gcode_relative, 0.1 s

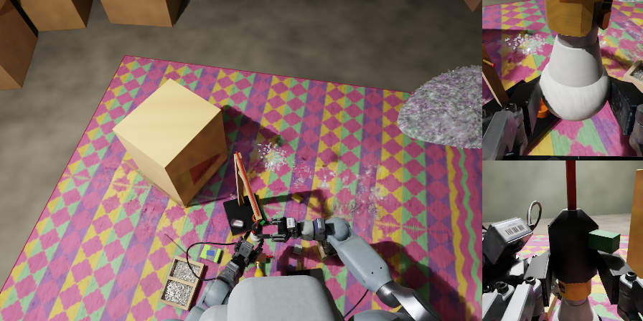R 367 2 338, 5 100 0, 100 -5 0, 38. L 375 -5 249, 79 -51 -35, -55 -84 -1, 52. Camera 42 43 1476, 48 0 -88, -3 -100 -2

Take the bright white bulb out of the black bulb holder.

T1 G91 G1 X0.0 Y0.0 Z0.0 A0.0 B0.0 C0.0 S0.0
T2 G91 G1 X-0.2 Y0.0 Z1.1 A0.0 B0.0 C0.0 S10.7
